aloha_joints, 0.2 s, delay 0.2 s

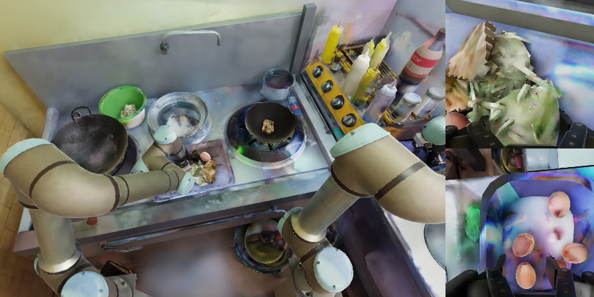R joints 24 -79 97 -108 -91 25, 346 -818 203, -1 0 -100, 100 1 -1, 52. L joints 49 -66 115 -150 -96 -63, 505 75 21, 7 -18 -98, -38 90 -20, 77. Camera -121 -46 1085, 56 -3 -83, -9 -100 -2
[0.854, -1.151, 2.009, -2.624, -1.668, -1.107, 0.87, 0.426, -1.381, 1.698, -1.893, -1.587, 0.432, 0.59]

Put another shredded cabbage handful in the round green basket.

[0.854, -1.151, 2.009, -2.624, -1.668, -1.107, 0.68, 0.426, -1.384, 1.698, -1.892, -1.587, 0.432, 0.59]
